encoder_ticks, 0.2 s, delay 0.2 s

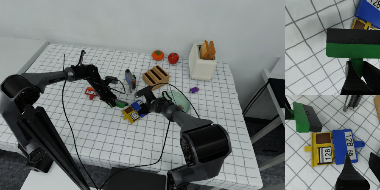R joints 26 84 -39 32 12 -44, 307 -120 94, 51 36 -78, 65 -76 8, 35. L joints -27 105 -73 -25 58 9, 293 55 86, -7 -36 -93, -42 -84 35, 20. Camera -158 -172 766, 61 9 -78, 16 -99 1
2340,3002,1605,2414,2182,1550,35,1735,3239,1215,1766,2705,2155,20

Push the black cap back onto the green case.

2387,2975,1647,2276,2044,1487,36,1732,3243,1212,1771,2691,2146,0
